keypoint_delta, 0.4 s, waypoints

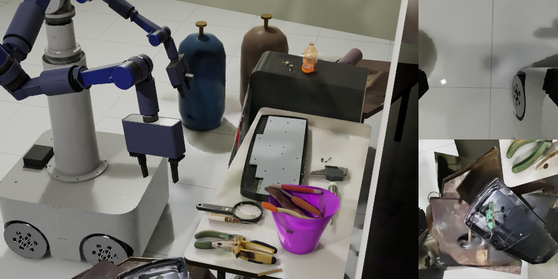R -121 900 1269, 12 98 -14, 86 -17 -48, 82. L -105 1304 2479, 29 95 -9, -25 -1 -97, 82. Base. Head 0 40. Camera 1105, 0 53 85, 100 0 0

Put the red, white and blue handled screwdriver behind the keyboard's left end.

R500500500500500500500500500 L500500500 B520503523
